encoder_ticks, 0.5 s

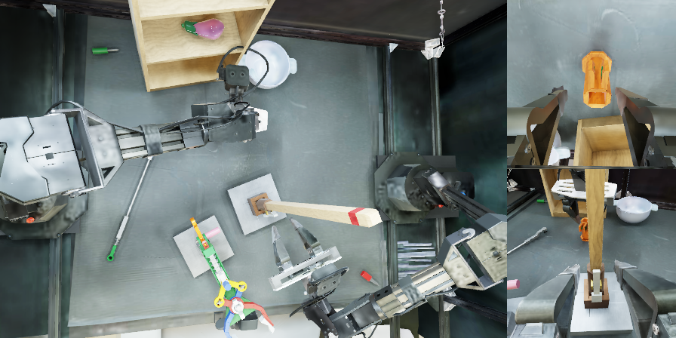R joints 38 25 5 -68 97 125, -80 -45 172, 90 35 -26, 36 -93 0, 34. L joints 16 20 8 18 58 -86, 165 61 59, 28 -1 -96, -2 100 -2, 51. Camera -4 200 850, 6 -26 -96, -1 -97 26
2478,2337,2102,1272,3150,3472,34,2227,2277,2136,2252,2710,1074,51

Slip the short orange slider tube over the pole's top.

2478,2337,2102,1272,3150,3472,35,2226,2285,2142,2251,2709,1073,47
